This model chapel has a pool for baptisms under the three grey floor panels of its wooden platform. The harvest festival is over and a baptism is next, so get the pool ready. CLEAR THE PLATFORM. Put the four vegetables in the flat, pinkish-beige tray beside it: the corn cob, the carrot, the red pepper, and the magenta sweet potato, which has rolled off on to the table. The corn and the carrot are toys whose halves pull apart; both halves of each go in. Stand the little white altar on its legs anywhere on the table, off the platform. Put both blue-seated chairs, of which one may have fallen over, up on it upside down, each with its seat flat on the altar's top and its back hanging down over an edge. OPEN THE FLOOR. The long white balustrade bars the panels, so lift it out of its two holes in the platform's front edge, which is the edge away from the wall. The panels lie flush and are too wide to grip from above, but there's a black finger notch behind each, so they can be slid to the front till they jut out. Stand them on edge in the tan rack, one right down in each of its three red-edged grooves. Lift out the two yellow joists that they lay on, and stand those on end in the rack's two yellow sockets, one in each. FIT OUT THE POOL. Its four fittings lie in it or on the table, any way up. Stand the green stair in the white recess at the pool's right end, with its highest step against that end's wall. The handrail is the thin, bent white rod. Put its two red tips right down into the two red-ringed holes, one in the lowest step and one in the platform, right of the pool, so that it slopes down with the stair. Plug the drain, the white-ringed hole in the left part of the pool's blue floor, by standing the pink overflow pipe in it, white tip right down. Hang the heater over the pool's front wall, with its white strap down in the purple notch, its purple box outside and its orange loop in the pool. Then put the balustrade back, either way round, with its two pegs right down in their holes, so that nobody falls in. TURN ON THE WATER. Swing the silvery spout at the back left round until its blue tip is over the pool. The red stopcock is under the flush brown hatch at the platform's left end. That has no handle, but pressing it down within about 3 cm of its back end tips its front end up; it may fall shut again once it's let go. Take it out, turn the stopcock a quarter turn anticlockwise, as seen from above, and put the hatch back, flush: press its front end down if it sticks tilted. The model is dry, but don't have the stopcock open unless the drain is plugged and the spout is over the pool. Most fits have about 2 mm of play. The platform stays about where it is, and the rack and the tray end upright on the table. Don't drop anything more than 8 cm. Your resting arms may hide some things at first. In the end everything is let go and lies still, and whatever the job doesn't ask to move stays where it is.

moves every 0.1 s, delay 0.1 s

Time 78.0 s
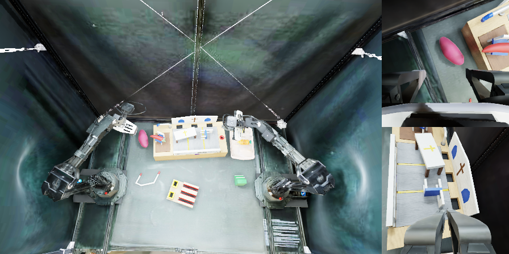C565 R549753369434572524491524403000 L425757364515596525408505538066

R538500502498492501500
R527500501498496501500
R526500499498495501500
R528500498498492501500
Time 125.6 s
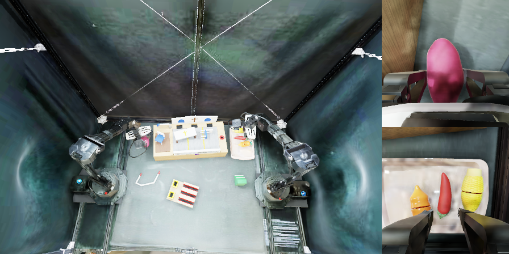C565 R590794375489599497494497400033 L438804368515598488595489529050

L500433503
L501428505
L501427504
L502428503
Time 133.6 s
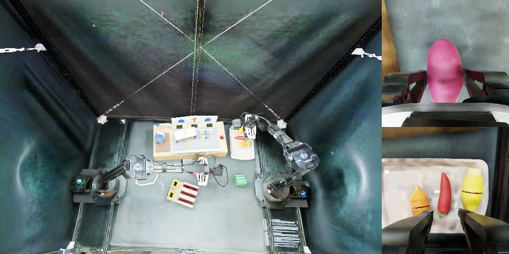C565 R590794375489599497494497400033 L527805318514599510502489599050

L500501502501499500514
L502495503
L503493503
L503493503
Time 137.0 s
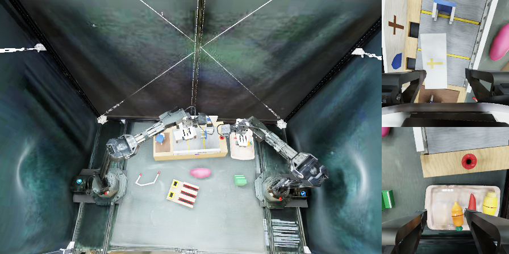C565 R571769354495600497495497400050 L502761364512599500474503596064

R474499480501500498507 L499496507
R468499474 L502499503
R475500480 L501498503
R476501482500499498508 L501498502
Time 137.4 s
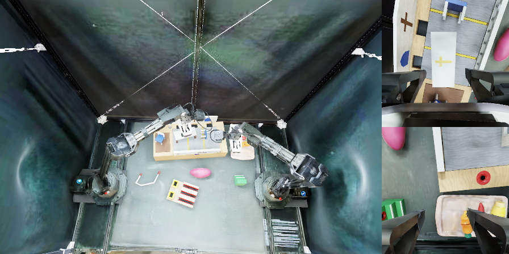C565 R562769346496600498495498400056 L500761367512599500472504596064

R473502481500501497508 L500497502
R468502475500500497505 L500496502
R475502481 L500496502
R476504481500499498500 L500496502
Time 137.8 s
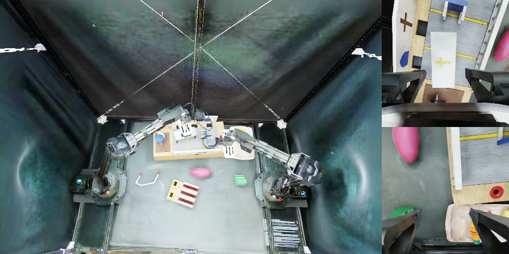C565 R554769339499600498495498400064 L501762367512599500472504596064

R473506480 L500496502
R468507475500499498500 L500495502
R475506481 L500495502
R479514484500499498500 L500495502
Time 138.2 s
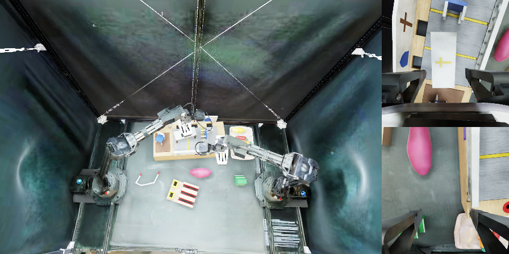C565 R545770331501600498495498400064 L501762367512599500472504596064

R479523485 L500495501
R476527484500500498500 L500496501
R481520487 L500495502
R489520493 L500495502
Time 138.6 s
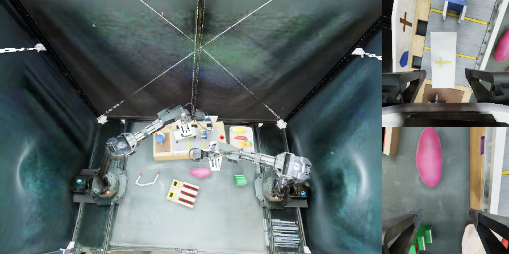C565 R539777325504600498495498400064 L500762367512599500472504596064

R493521498 L500494502
R496523499 L500495502
R499522498 L501495502
R500519498 L500495502
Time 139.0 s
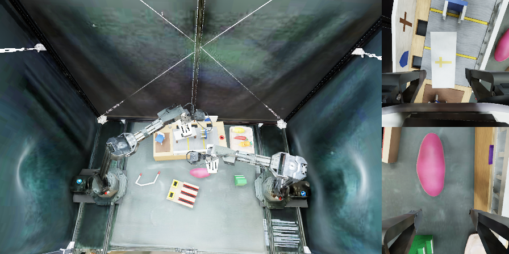C565 R536783324502600498495498400064 L500762367512599500472504596064

R501517498 L500494502
R501516498 L501495502
R501515498 L500495502
R501514498 L500495502
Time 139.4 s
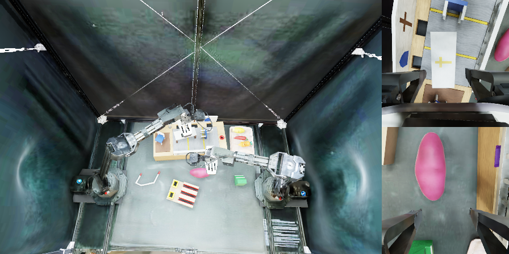C565 R535787324502600498496498400064 L500762367512599500472504596064

R501514498 L501495502
R501511498 L500495502
R502509498 L500494502
R502507498 L500495502
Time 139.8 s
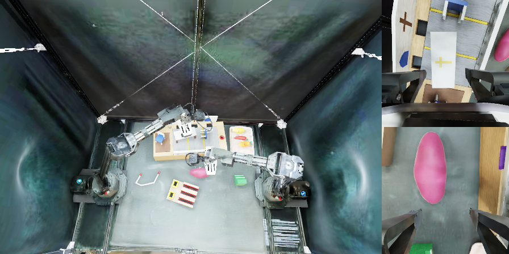C565 R535789324502600498495498400064 L500762367512599500472504596064

R503506499 L500495502
R503506499 L501495502
R503506499 L500495502
R503505499 L500494502
R502505499 L500495502
R503505499 L500495502
R503505499 L501495502
R502505499 L500495502
R502505499 L500494502
R502505499 L500494502
R502505499 L501495502
R502505499 L501494502
R502505499 L500494502
R489508493500502498500 L500494502
R476511487500504499500 L501495502
R464510483500504500500 L500495502
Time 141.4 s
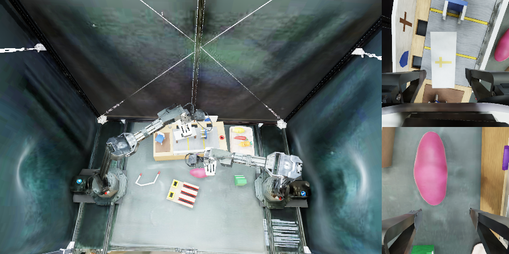C565 R533791323504600498493498400064 L500762367512599500472504596064

R472506488 L500494502
R479513492500502500500 L501495502
R483518494 L500495502
R485521495500502500500 L500494502
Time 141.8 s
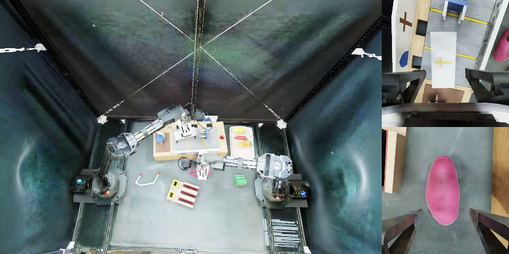C565 R525795318504600498490498401064 L500762367512599500472504596064

R488513496 L500495502
R492512498 L501495502
R495512499 L500494502
R496513500 L501495502
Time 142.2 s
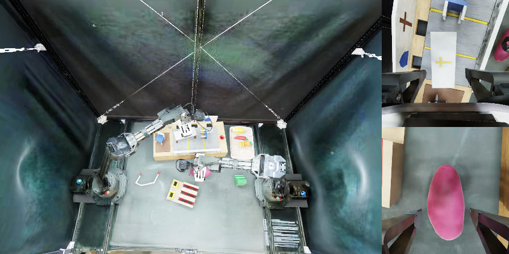C565 R522800317504600498489498401064 L500762367512599500472504596064

R499512499 L501495502
R500512499 L500495502
R502513499 L500494503
R502513498 L501495502
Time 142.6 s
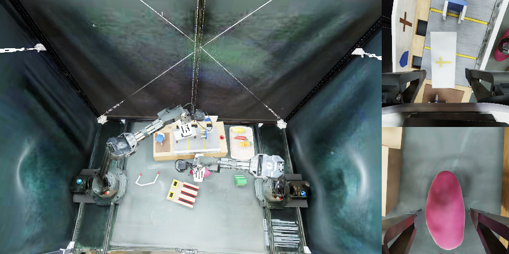C565 R521803318503600498489498401064 L500762367512599500472504596064

R503512498 L500494502
R503509498 L500495502
R503507498 L500495502
R503505498 L501495502
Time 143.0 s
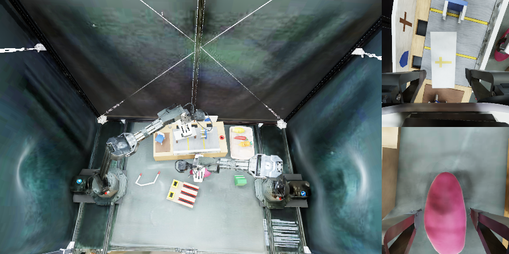C565 R521805318503600498489498401064 L500762367512599500472504596064

R502505498 L500494502
R503505498 L500494502
R502504498 L500495502
R503504498 L500495502
R503504498 L501495502
R503504498 L500495502
R503504498 L501495502
R503504498 L500494502
R502503499 L500495502
R501502500 L501494502
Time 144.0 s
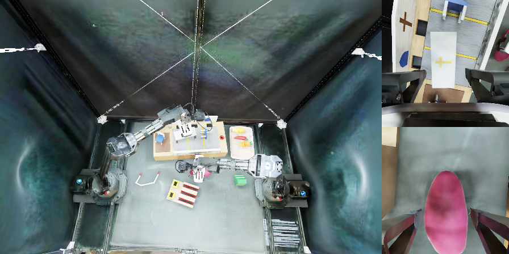C565 R521806317503600498489498401064 L500762367512599500472504596064

L500495502
L500494502
L501495502
L500495502
R500500500500500500460 L501494502
R500500500500500500460 L500495502
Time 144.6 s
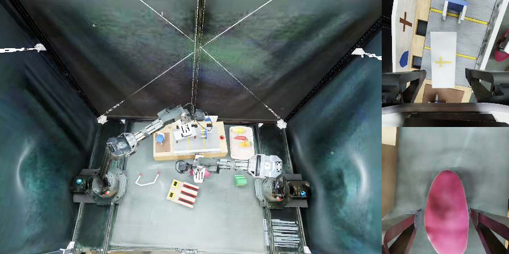C565 R522806317504600498489498401059 L500762367512599500472504596064

R500500500500500500460 L500494502
R500500500500500500460 L500495502
R500500500500500500460 L500494502
R500500500500500500460 L500495502
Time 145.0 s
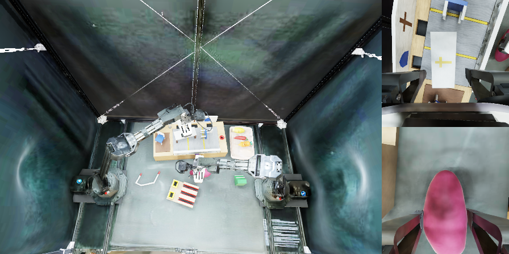C565 R522806317504600498489498401051 L500762367512599500472504596064

R500476500 L500495502
R500453500 L500494502
R499431502 L500495502
R497421503501500504490 L501495502
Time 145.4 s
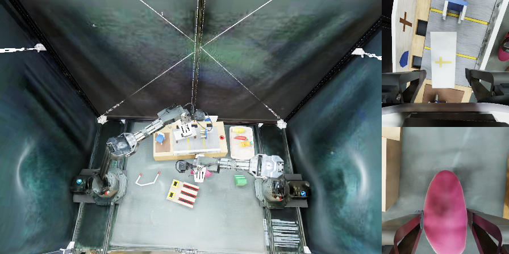C565 R523800317507600497489498401051 L500762367512599500472504596064

R509424508501500504490 L500494502
R520429513501500503490 L500494502
R529447519501500503490 L500494502
R533464522501500503490 L500495502
